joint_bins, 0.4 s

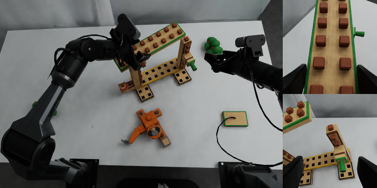R joints -1 71 -56 53 39 -42, 351 -193 304, 69 51 -51, 35 -86 -38, 71. L joints -22 94 -87 -31 49 49, 386 52 300, 41 -62 -67, -85 -53 -2, 63. Camera -2 -2 869, 37 8 -93, 2 -100 -8

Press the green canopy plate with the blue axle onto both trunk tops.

128 128 128 128 128 128 179 122 146 118 127 130 133 55
